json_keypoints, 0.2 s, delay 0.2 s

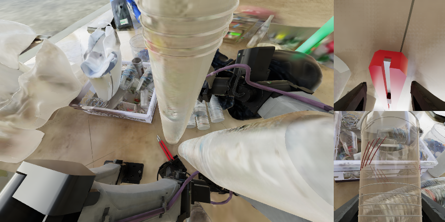R 334 -63 270, 42 82 -38, 90 -33 28, 56. L 56 -4 24, 43 8 -90, -59 78 -21, 45. Camera 56 -3 557, 47 7 -88, 7 -100 -4
{"right": {"points": [284.1, -161.6, 315.5, 300.1, -50.3, 258.9, 368.7, -75.3, 280.3]}, "left": {"points": [5.1, -14.0, 131.6, 37.5, 21.5, 17.0, 75.5, -29.1, 30.3]}}

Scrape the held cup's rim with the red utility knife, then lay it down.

{"right": {"points": [284.2, -161.6, 315.5, 300.7, -50.4, 259.2, 368.1, -74.9, 280.2]}, "left": {"points": [6.3, -13.7, 127.9, 40.4, 22.7, 14.3, 77.3, -27.5, 27.0]}}
